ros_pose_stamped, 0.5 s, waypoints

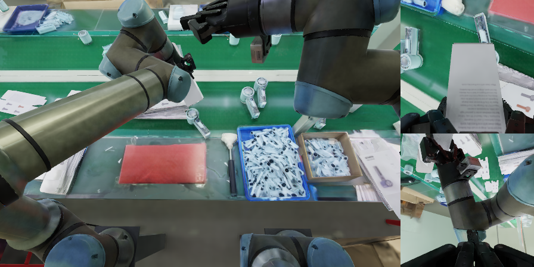R 457 31 525, 43 81 -40, -88 47 0, 0. L 582 72 224, 21 -27 -94, -33 88 -33, 68. Camera 72 -5 767, 46 2 -89, 1 -100 -1
right_pose: {position: {x: 0.4574, y: 0.0306, z: 0.5246}, orientation: {x: -0.432, y: 0.718, z: 0.280, w: 0.468}}
right_gripper: {position: 0.0004}
left_pose: {position: {x: 0.5821, y: 0.0722, z: 0.2240}, orientation: {x: -0.185, y: 0.967, z: -0.157, w: 0.079}}
left_gripper: {position: 0.0680}

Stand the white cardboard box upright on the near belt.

right_pose: {position: {x: 0.4574, y: 0.0306, z: 0.5246}, orientation: {x: -0.431, y: 0.719, z: 0.281, w: 0.467}}
right_gripper: {position: 0.0000}
left_pose: {position: {x: 0.5877, y: 0.0431, z: 0.2239}, orientation: {x: -0.129, y: 0.968, z: -0.135, w: 0.170}}
left_gripper: {position: 0.0275}
